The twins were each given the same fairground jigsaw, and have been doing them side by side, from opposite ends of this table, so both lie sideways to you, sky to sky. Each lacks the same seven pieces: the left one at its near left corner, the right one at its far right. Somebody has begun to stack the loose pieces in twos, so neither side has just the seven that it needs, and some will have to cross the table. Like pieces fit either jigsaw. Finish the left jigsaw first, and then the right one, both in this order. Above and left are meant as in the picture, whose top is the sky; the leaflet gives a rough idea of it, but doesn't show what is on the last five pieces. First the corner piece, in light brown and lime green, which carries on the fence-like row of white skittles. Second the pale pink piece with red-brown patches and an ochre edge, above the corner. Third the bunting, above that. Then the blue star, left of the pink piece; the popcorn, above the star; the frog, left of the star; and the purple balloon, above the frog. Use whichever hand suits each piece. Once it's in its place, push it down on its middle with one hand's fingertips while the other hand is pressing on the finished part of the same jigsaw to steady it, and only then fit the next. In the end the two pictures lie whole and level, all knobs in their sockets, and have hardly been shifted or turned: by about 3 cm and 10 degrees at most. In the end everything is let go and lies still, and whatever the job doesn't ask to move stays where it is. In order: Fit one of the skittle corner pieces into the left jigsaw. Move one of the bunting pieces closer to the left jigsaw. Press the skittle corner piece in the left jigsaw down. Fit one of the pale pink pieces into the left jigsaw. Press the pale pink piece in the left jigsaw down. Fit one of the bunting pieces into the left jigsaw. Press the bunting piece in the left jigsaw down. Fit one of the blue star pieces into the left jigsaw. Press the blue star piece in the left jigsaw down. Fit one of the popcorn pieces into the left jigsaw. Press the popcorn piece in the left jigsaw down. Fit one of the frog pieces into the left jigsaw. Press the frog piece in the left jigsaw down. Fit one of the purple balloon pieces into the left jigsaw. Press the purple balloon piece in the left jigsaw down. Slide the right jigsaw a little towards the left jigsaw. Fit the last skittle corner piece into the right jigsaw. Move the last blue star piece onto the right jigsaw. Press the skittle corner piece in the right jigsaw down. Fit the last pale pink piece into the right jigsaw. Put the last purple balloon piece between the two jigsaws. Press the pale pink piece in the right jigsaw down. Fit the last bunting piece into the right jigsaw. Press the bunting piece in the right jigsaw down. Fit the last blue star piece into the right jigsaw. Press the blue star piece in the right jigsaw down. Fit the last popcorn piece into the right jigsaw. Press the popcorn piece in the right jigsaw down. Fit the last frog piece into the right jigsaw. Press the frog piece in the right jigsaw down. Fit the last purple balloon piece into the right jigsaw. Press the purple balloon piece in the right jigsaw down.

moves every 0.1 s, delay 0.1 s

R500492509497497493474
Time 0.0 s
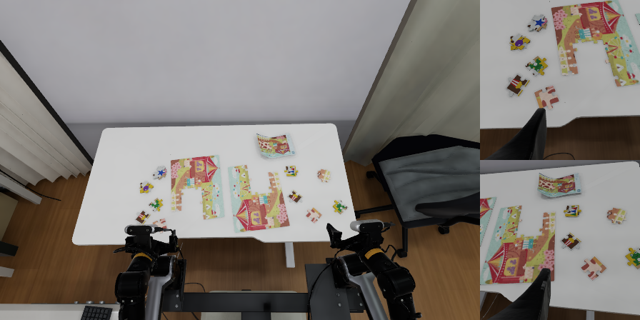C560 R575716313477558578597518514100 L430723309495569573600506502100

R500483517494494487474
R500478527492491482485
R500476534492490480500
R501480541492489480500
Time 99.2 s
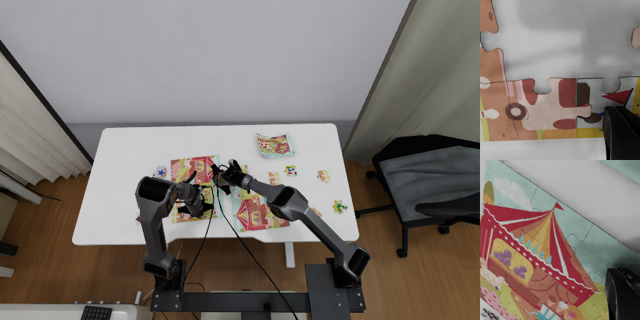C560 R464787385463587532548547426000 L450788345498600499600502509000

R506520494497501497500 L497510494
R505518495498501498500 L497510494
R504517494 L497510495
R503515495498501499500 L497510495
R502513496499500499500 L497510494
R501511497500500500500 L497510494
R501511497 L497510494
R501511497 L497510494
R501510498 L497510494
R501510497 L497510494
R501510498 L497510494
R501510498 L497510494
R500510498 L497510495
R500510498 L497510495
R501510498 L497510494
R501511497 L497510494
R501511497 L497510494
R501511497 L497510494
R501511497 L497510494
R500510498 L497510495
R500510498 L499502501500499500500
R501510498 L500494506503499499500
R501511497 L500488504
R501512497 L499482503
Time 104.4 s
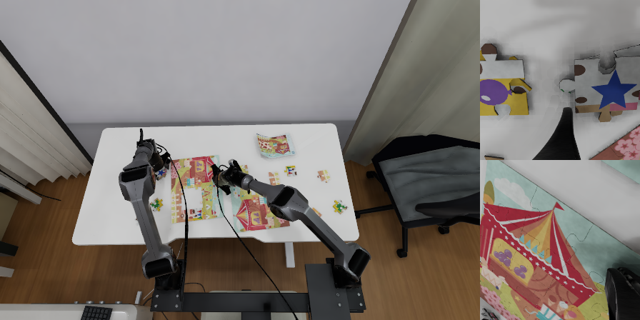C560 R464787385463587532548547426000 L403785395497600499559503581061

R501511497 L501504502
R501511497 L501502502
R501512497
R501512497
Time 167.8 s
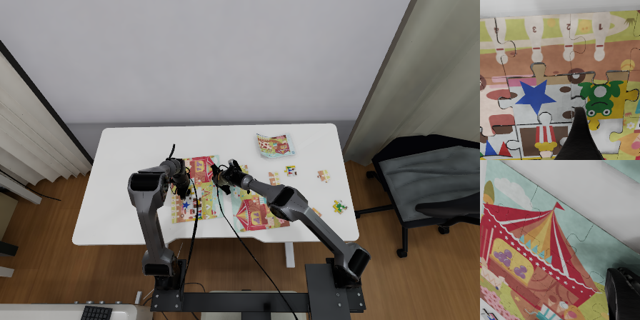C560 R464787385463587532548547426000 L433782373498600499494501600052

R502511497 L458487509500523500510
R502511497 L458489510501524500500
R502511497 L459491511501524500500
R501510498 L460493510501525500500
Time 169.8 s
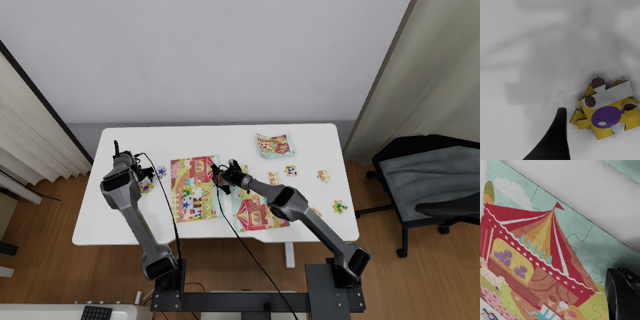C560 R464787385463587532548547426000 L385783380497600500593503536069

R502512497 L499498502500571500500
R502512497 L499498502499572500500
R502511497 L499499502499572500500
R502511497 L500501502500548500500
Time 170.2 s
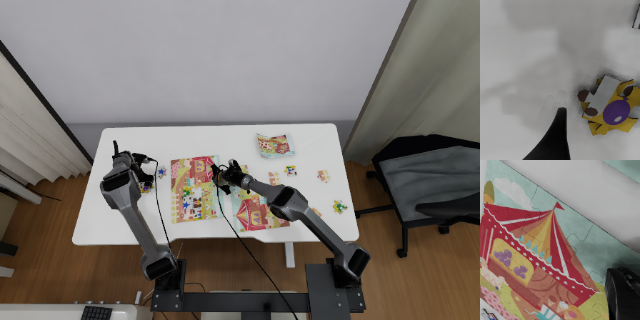C560 R464787385463587532548547426000 L385783379498600501594503467069

R502511497 L501504501500525499500
R501510498 L502507501500507499500
R501510498 L503508501
R501510498 L503507501
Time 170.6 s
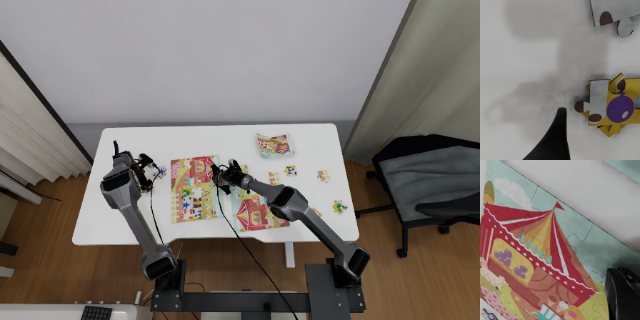C560 R464787385463587532548547426000 L385785378499600501579502439069

R502512497 L501504501
R502512497 L501502501
R502512497
R502511497
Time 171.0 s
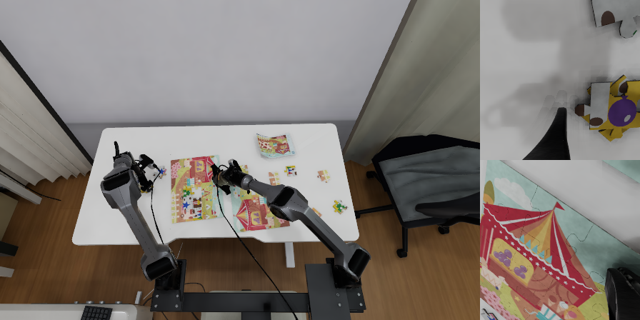C560 R464787385463587532548547426000 L385786378499600501579502439069

R502512497
R502511497
R502511497
R502511497
R501511498
R501510498
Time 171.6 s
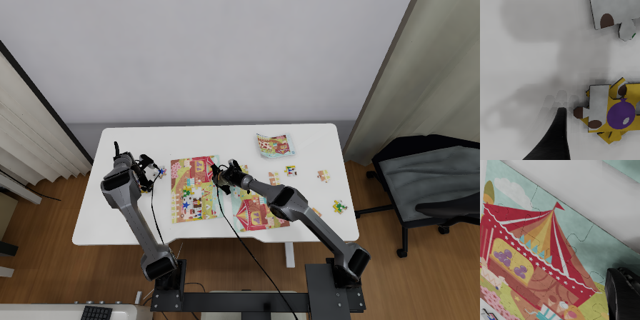C560 R464787385463587532548547426000 L385786378499600501580501439069

R502511497
R502512497
R502511497
R501511497 L500503500
R502511497 L500506499501499500500
R502511497 L501507499
R502511497 L501505499
R501510498 L501503498
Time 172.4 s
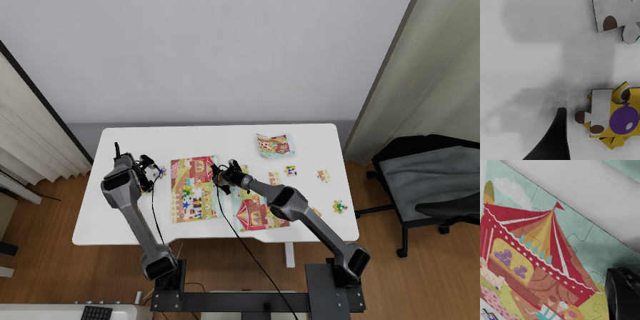C560 R464787385463587532548547426000 L385787379499600502580502440069

R501510498 L501501498
R501510498 L501501498
R501510498 L501501498
R501511497
R502511497 L501500499499499499495
R502512497 L500500500499499500495
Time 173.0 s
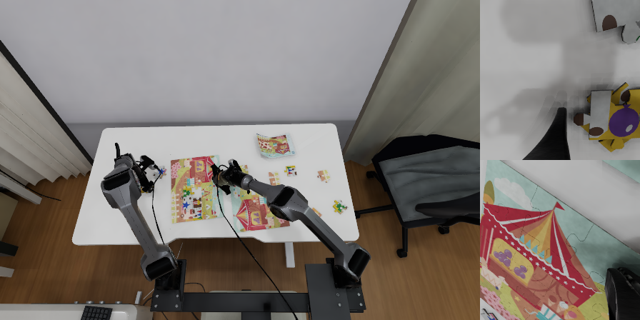C560 R464787385463587532548547426000 L385788378499600502580502440068

R502512497 L500500500500499500495
R502511497 L500500500500500500495
R502512497 L499499500500500500495
R502512497 L500500500500500500495
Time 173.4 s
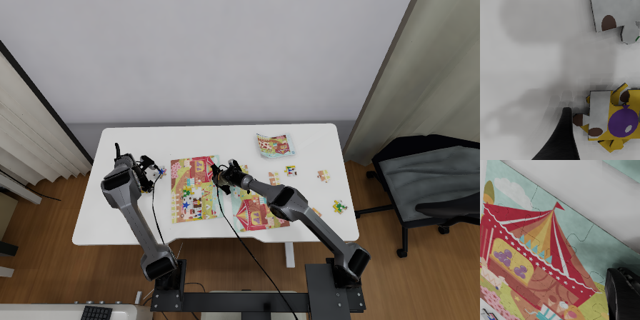C560 R464787385463587532548547426000 L386788378500600502580502440060

R502511497 L500500500500500500495
R502511497 L500500501500500500495
R502511498 L500500500500500500495
R501510498 L500500501500500500508
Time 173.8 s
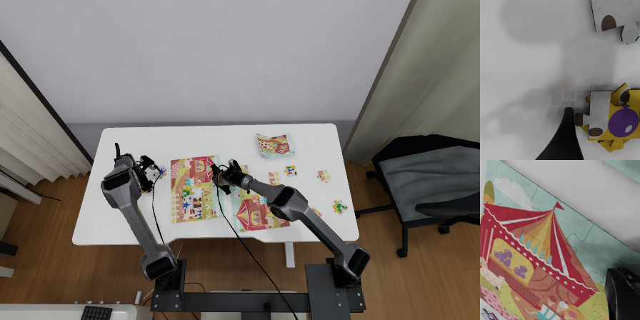C560 R464787385463587532548547426000 L386788378500600502580502440059

R501510498
R502512497
R502512497
R502511497
R502512497
R502512497
R502511497
R502511497
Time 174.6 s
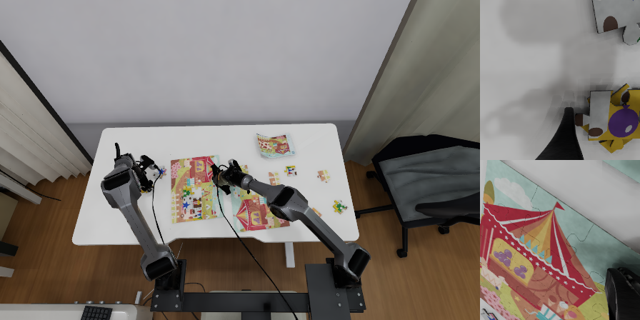C560 R464787385463587532548547426000 L385788379500600502580502440059

R502511497
R502511497
R502511497
R501510498
R501510498
R501510498
R502512497
R502512497 L500494499
R502512497 L500488499
R502512497 L500484499
R502511497 L499481501
R502511497 L499484503501476500500
R502512497 L499489503502453500500
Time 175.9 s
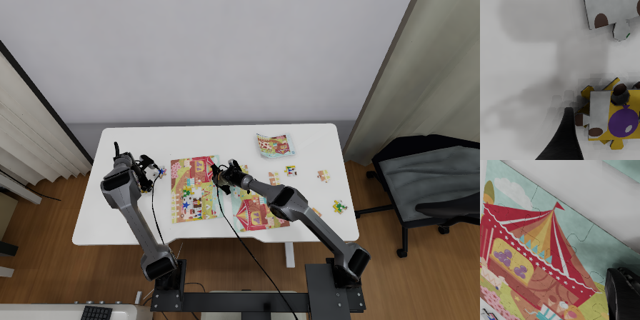C560 R464787385463587532548547426000 L386785378500600501581500442059

R502511497 L499492502502435500500
R502511497 L499493502502429500500
R502511497 L499494501501427500500
R502511498 L499495500501427500500
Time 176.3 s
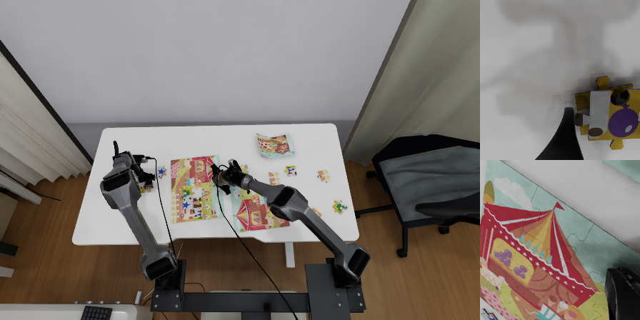C560 R464787385463587532548547426000 L386784379500600500599500516059

R501511498 L511491499501443500500
R501511498 L523486499501459501500
R502511497 L534485499501472501500
R502511497 L539486501502476502500
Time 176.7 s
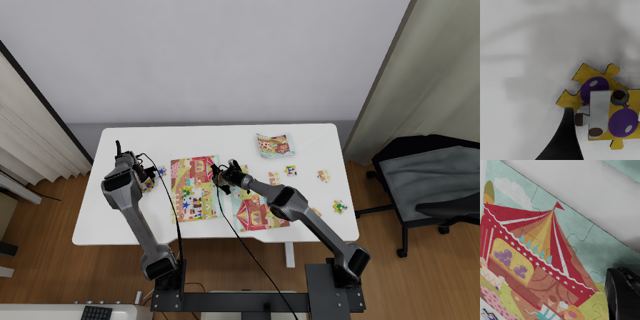C560 R464787385463587532548547426000 L392782379500600498574501567059

R502512497 L540489501502477502500
R502511497 L540491500502477501500
R502511497 L541493500502476501500
R502511497 L541494499502476501500
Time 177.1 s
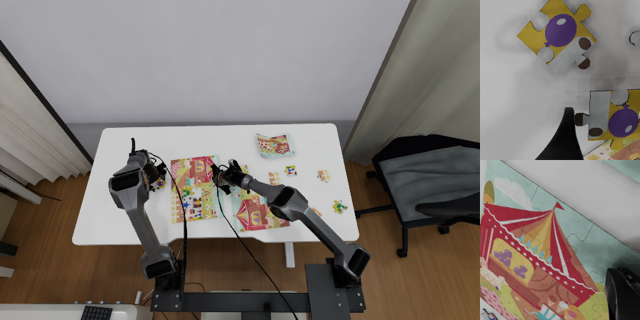C560 R464787385463587532548547426000 L404780379500600497556502582059

R501511497 L542496499502476501500
R501511498 L542497499502477501500
R502511497 L528497500502485502500
R502511497 L528498499502485502500
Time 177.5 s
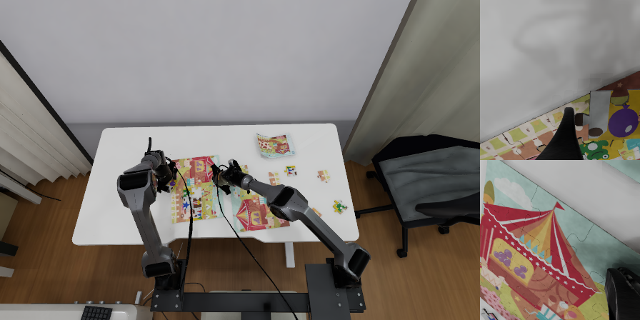C560 R464787385463587532548547426000 L418780378500600497532503595059

R502512497 L531499498502483501500
R501511497 L524498498502486501500
R502511497 L528500497502485501500
R502511497 L530501496502484501500
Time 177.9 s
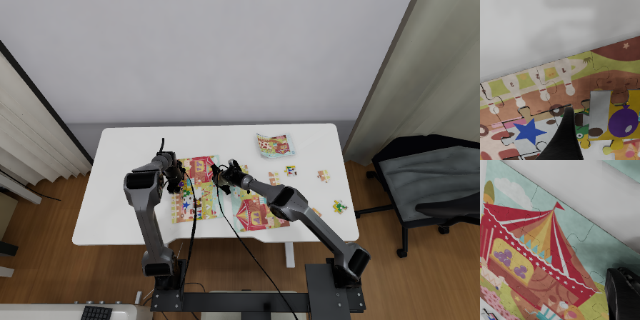C560 R464787385463587532548547426000 L427781377500600496515504599059

R502511497 L526501497502486501500
R502511498 L524501497502488501500
R501511498 L519502497502489501500
R501511497 L518502496502490501500
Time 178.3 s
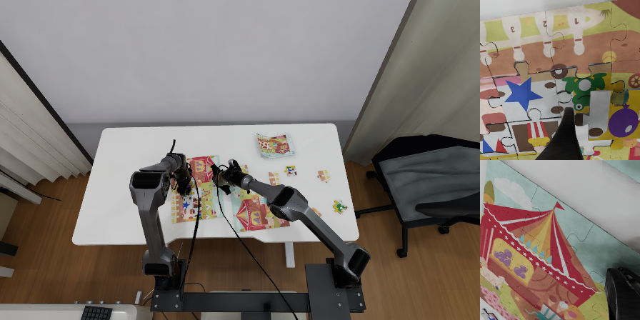C560 R464787385463587532548547426000 L437782376500600497497503600059

R502512497 L515502495501492501500
R502511497 L512502496501494501500
R502511497 L508501497501497501500
R502512497 L505503497
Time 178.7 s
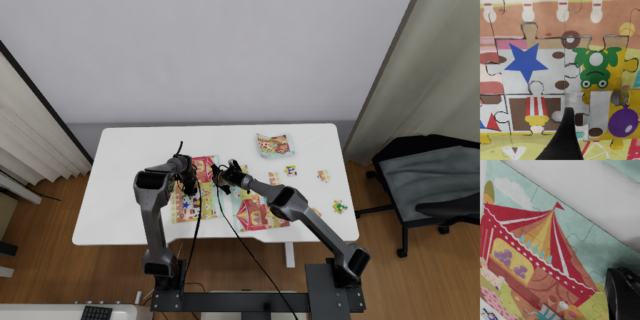C560 R464787385463587532548547426000 L441782376500600498487502599059

R502512497 L504505496
R502511497 L504506495501503501500
R502511497 L505507494501504501500
R502511497 L504507494500504501500
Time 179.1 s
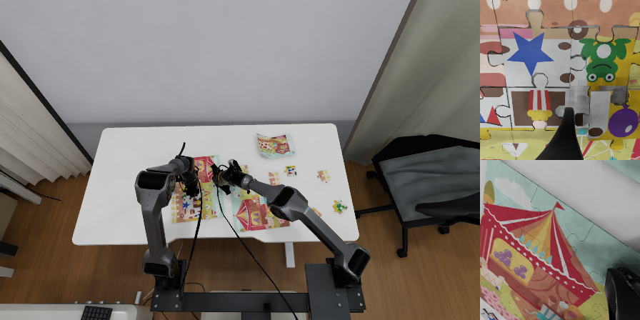C560 R464787385463587532548547426000 L443783375500600498487502599059

R502511497 L502505495500503501500
R502511497 L500503497
R501511498 L499502497
R501510498 L499502497
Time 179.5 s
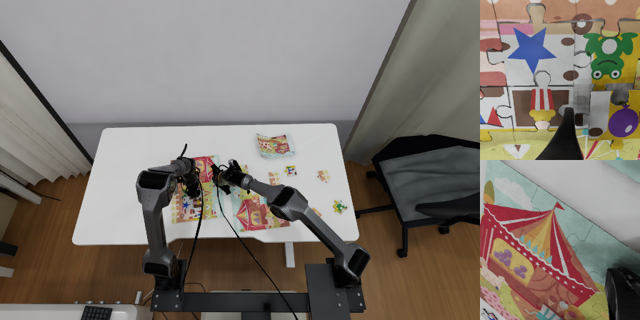C560 R464787385463587532548547426000 L444784374500600498488502599059

R502511497 L499502497
R502512497 L500502498
R502511497
R501510498
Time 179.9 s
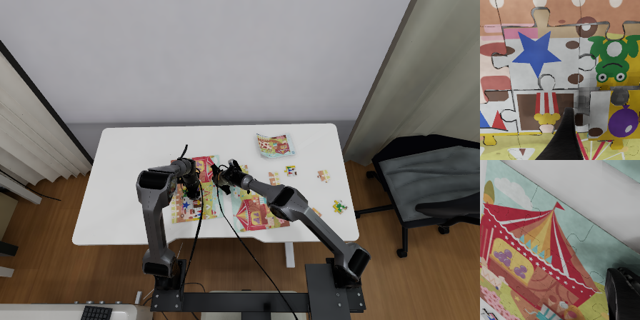C560 R464787385463587532548547426000 L443785373499600498490502599059

R502511498
R502511497
R502511497
R502511497
R502511497
R502511498 L501502499
R501510498 L502505498
R501510498 L503507496
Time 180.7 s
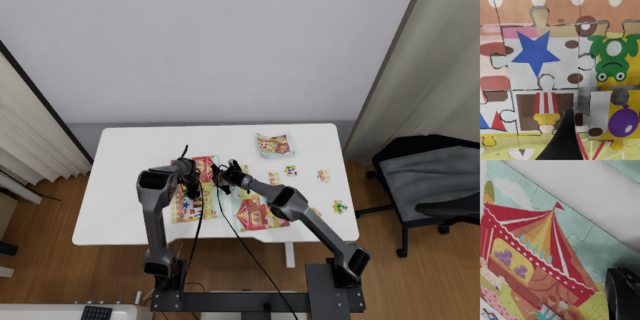C560 R464787385463587532548547426000 L444785373499600498490502599059

R502512497 L503508496
R502512497 L503507497
R502512497 L502504499
R502512497
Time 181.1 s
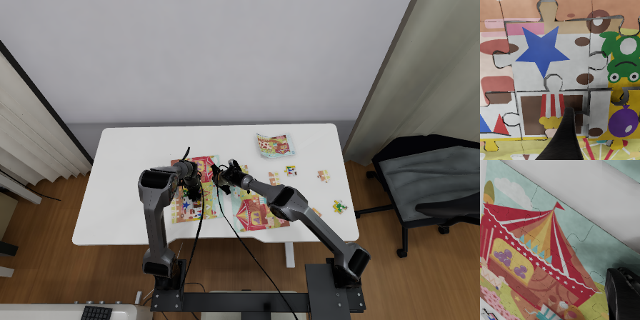C560 R464787385463587532548547426000 L445787372499600498490502599059

R502511497
R502511497
R502511497
R502512497
R502511497
R502511497
R502512497
R502511497
R502511497
R502511497
R501510498
R501510498
R501511498
R502511497
R502511497
R502512497
R502511497
R502512497 L497494502
R502511497 L495489505
R502511497 L495489504
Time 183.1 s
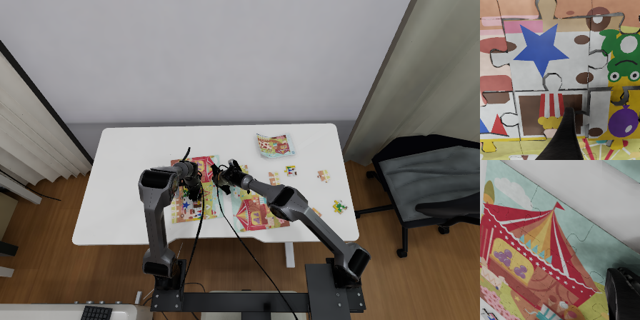C560 R464787385463587532548547426000 L445787372499600498490502599059

R502512497 L496490505
R502511497 L499494504
R502511497 L500498502
R502511497 L501500501
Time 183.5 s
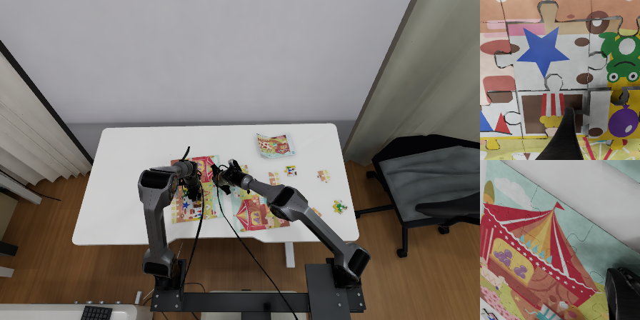C560 R464787385463587532548547426000 L444787372498600497490502599059

R501510498 L502503500
R501510498 L501504499
R501510498 L501503499
R502511497
R502511497
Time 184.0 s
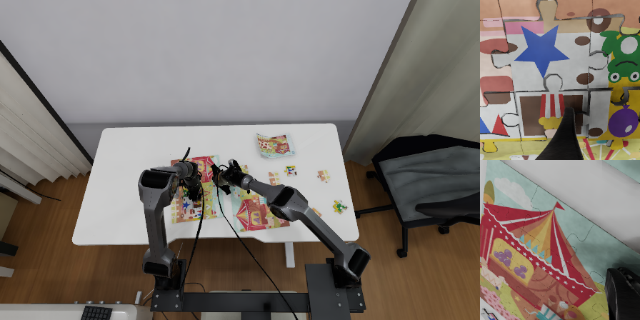C560 R464787385463587532548547426000 L445787372499600499490501599059

R502511497
R502511497
R502511497
R501511498
R501510498
R502511497
R502512497
R502511497
R502511497
R502512497
R502511497
R502511498
R501511497
R501511498
R502511497
R502511497
R502512497 L500500500500500500514
R502511497 L500500500500500500507
R502511497
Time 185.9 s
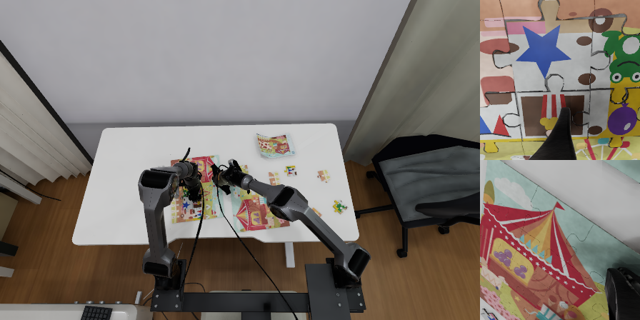C560 R464787385463587532548547426000 L445788372499600498490502599067

R502511497
R502511497
R502511497
R502511497
R501511498 L500494500
R501510498 L500488500
R502511497 L502488502
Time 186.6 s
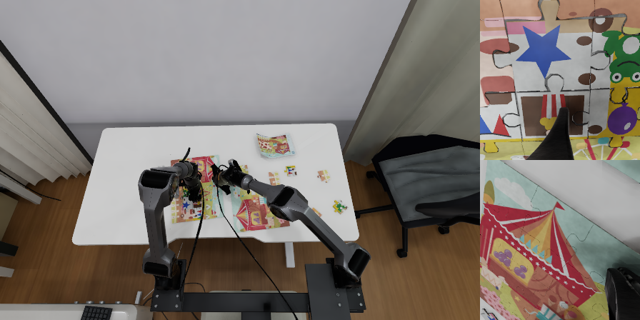C560 R464787385463587532548547426000 L445787372499600498490501599066

R502512497 L503489503
R502512497 L503493504500500499460
R502511497 L502494505501500499460
R502511497 L501497506501500499460
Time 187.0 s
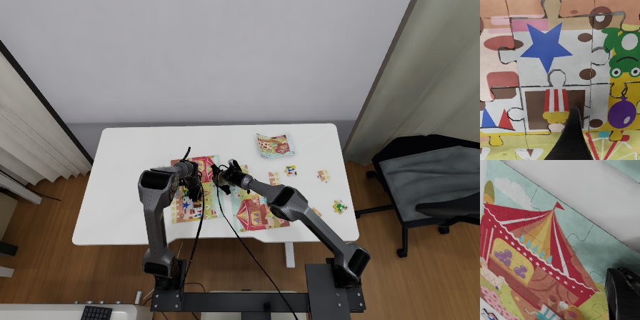C560 R464787385463587532548547426000 L445786372498600498490502600042

R502511497 L501499506501500499468
R501511498 L501503506501500499480
R502511497 L501507506
R502511497 L501507504
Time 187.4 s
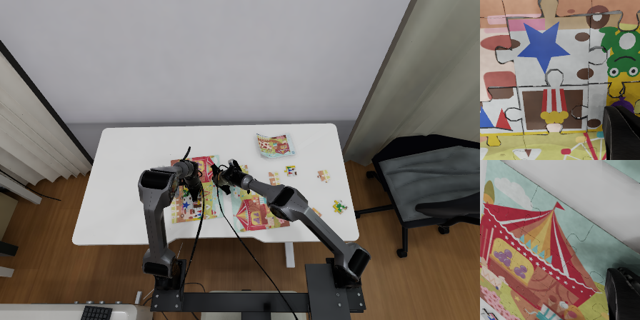C560 R464787385463587532548547426000 L445787371498600497491503600000

R502511497 L501506504
R501510498 L500505501500499500500
R502511497 L499506497
R506520494498501498500 L499510494498499500500
R509526491496501496500 L499513492497499500500
R510528490496501495500 L499514490496500500500
R510528490496500495500 L498514490496500500500
R510528490496500496500 L499514491497500500500
R510527491496500496500 L499514491497499500500
R510527490496501496500 L498514491497499500500
R510528490496501495500 L499514491497500500500
R508523492497501496500 L499513491497500500500
R506520493497501497500 L499513492497500500500
R505518494498500498500 L499512492497500500500
R504516495 L499512492497500500500
R503514496498500499500 L499512492497500500500
R502512497499501500500 L499512492497500500500
R502511497 L499512492497500500500
R502511497 L499512492497500500500
R501510497 L499512492497500500500
R502512497 L499512492497500500500
R502512497 L499512492497500500500
R502511497 L499512492497500500500
R502512497 L499512492497500500500
R502511497 L499512492497500500500
R502511497 L499512492497500500500
R502511497 L499512492497500500500
R502512497 L499512492497500500500
R502512497 L499512492497500500500
R502511497 L499512492497500500500
R502512497 L499512492497500500500
R502511497 L500503497499500500500
R502511497 L500495502502500499500
R502511497 L500488502
R502511497 L500482501
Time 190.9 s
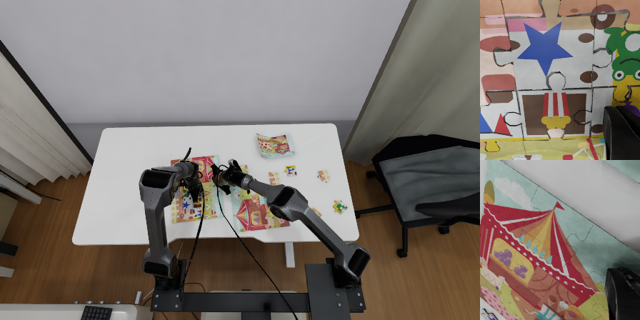C560 R464787385463587532548547426000 L445788372498600498491502600000

R502512497 L500484502
R502512497 L500488500
R502511497 L500493499
R502511497 L500495500
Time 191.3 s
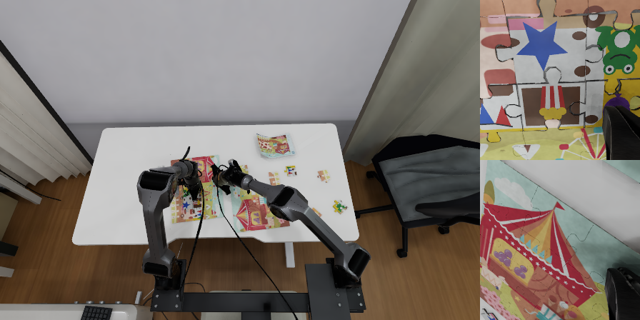C560 R464787385463587532548547426000 L445785372499600499490501600000

R502512497 L500495500
R502512497 L500495500
R502511497 L500496500
R502511497 L500498500
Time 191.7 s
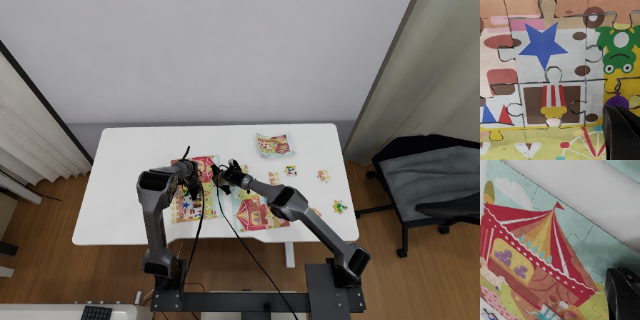C560 R464787385463587532548547426000 L445784372499600499491501600000

R502512497 L500499501
R502511497
R502512497
R502512497
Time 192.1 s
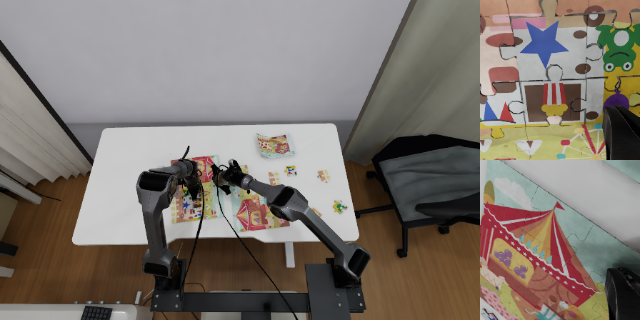C560 R464787385463587532548547426000 L445784372499600499491501600000

R502511497
R498502499501501502500
R495492502502500504500
R495486502502500503500
R496480502
R507479502504494498540
R518478503506487494540
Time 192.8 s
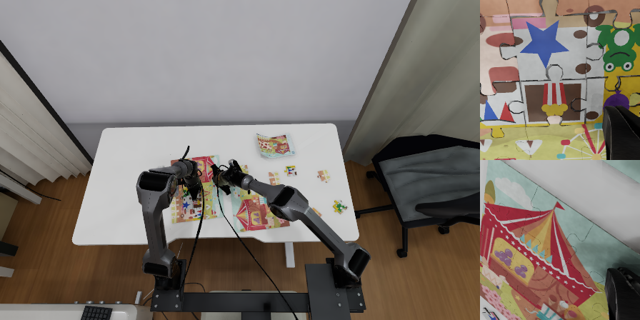C560 R464787385463587532548548427005 L445784372499600499491501600000

R526478505509482492540
R529480508510480491540
R532481512510480491530
R532481514511480491516
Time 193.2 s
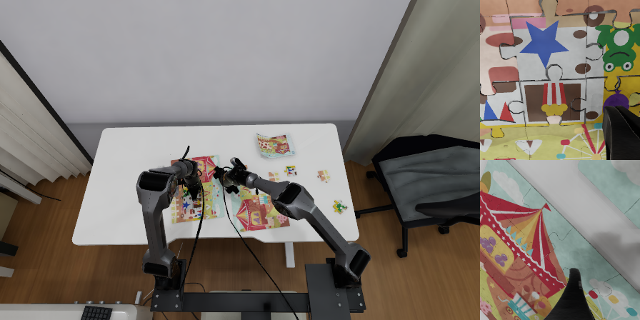C560 R472784382467590529567544441063 L445784372499600499491501600000

R534482514510480491500 L511496499500503500500
R533481515511480492500 L521493497500507500500
R500500500500500500500 L500500500500500500500
R500500500500500500500 L500500500500500500500
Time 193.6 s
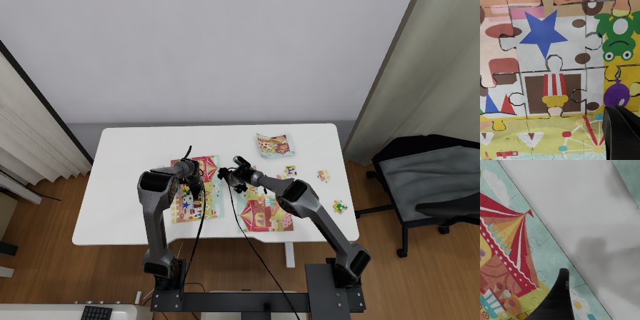C560 R480784381471592527580539454073 L448783372499600499494501600000

R493498504499507503500 L497501500
R495498503501502503500
R494498503502501503500
R493498503502501503500
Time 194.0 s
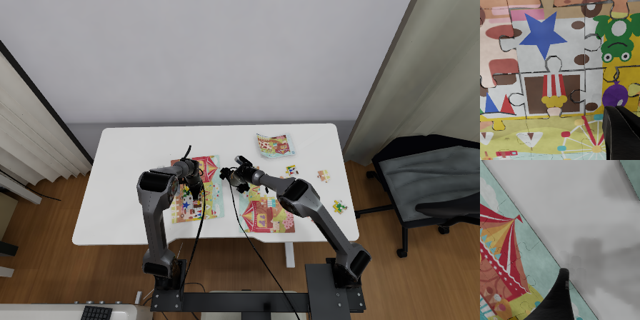C560 R482785382473593526579537451073 L447783372499600499493501600000

R493489503502501503500
R494481503502501503500
R493474503502501503500
R494467503502501503500
R492465505503501504500
R489463508504501505500
R497462513507494504500
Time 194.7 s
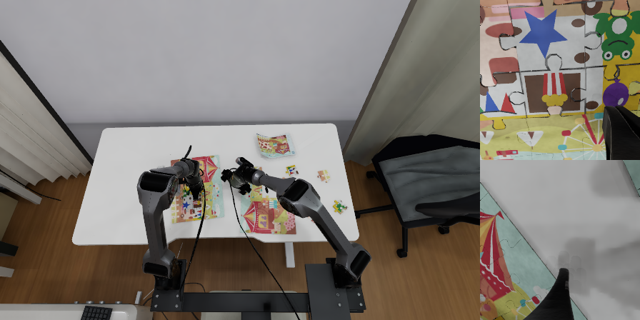C560 R484785379478595521581530449073 L447783372499600499493501600000

R507462516510486502500
R515463519512480501500
R519464523513478500500
R519464526513478501500
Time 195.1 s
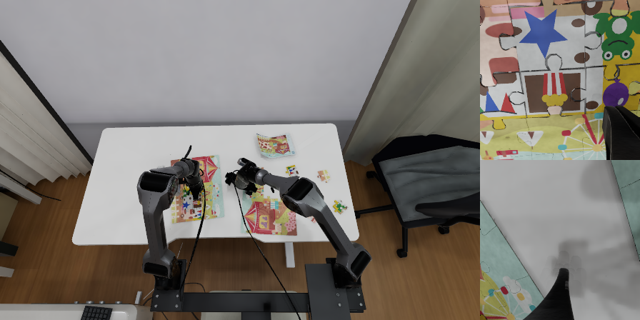C560 R492785376482597517590523462073 L447783372499600499493501600000

R517463527514477501500
R517464527514477501500
R518465527514477501500
R519466527513477501500
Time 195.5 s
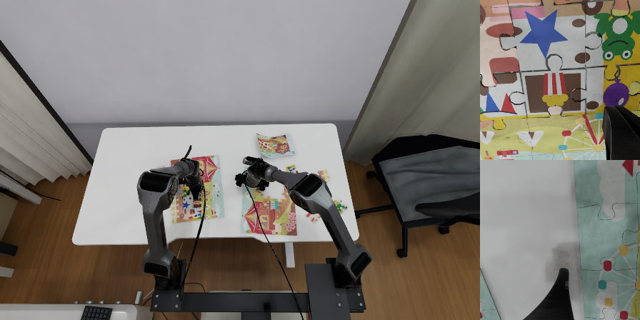C560 R505785377486598514599515491073 L447783372499600499493501600000

R519466528513477501500
R520467528513477501500
R521467528513477500500
R522468529512477500500
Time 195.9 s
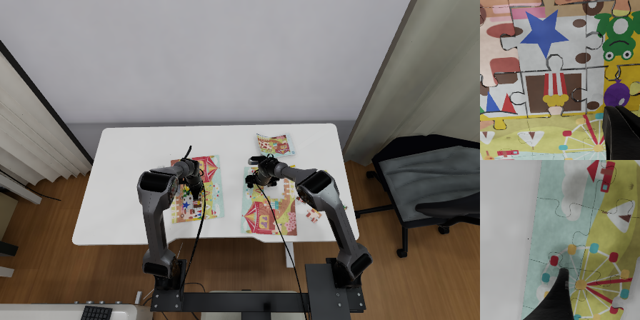C560 R516785377489599511598510515073 L447783372499600499493501600000

R522469529512477500500
R520470528511479501500 L514496504500505500500
R517471526511482501500 L528492507500510500500
R515471526511484501500 L539488510500513500500
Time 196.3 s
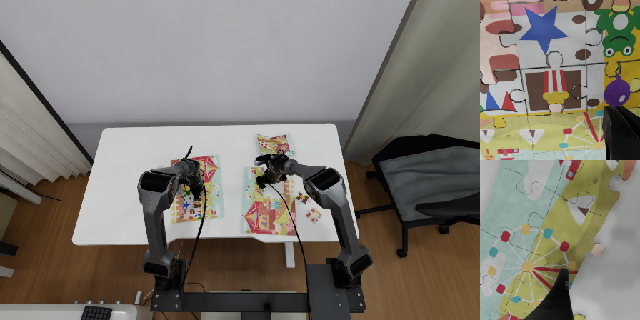C560 R528784379491599509591505542073 L451782373499600499497501600000

R506471525511489502500 L529491507500510500500
R507471525511489502500 L529494506499510500500
R509471526511488502500 L532496507499510501500
R514472526510486502500 L540496509499513501500
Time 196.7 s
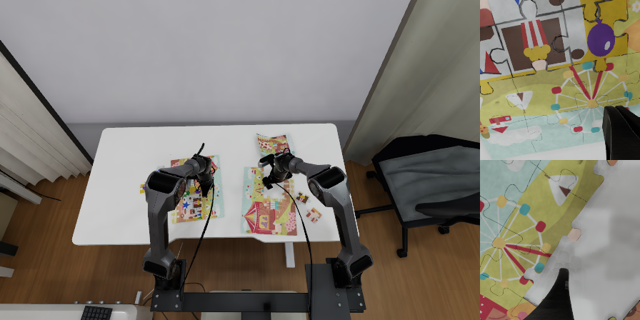C560 R534784380493600507584502554073 L462780375499600500509500600000

R509472526510490503500 L530496507499509501500
R509473526510489502500 L529497507499509500500
R511473526511488502500 L532499508499509500500
R515473527511486501500 L539499510500512500500
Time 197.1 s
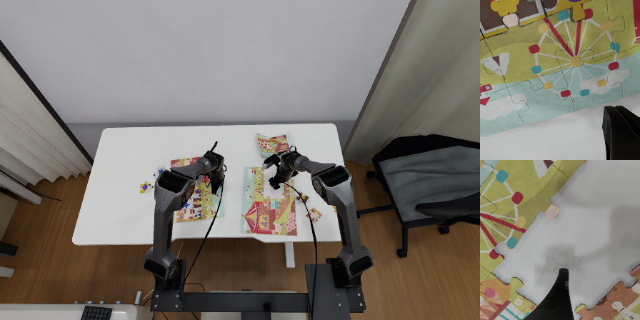C560 R540784380494600505577502564073 L472779377499600500519500598000

R510473527511490502500 L530499507500509501500
R510473527510490502500 L530500506499508501500
R513474527510488501500 L533501508499508501500
R517474527510486501500 L539502509499510500500
